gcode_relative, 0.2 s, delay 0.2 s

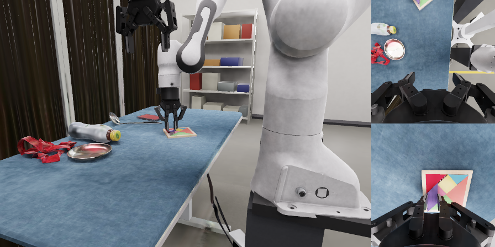R 416 -93 35, -7 9 -99, -82 -57 0, 22. L 326 246 315, -2 -2 -100, -100 1 2, 85. Camera 41 762 284, 33 -91 -25, -94 -34 0

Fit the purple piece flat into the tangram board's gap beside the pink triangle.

T1 G91 G1 X0.0 Y0.3 Z-0.1 A0.0 B0.0 C0.0 S0.0
